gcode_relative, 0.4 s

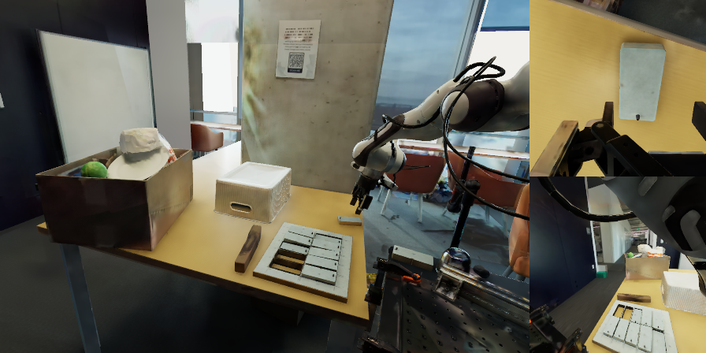R 506 -584 78, 22 2 -98, -48 87 -8, 75. Camera 352 525 559, 46 -83 -32, -86 -50 5

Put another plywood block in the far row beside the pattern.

G91 G1 X6.8 Y0.0 Z-31.4 A-0.1 B0.1 C-0.5 S75.1
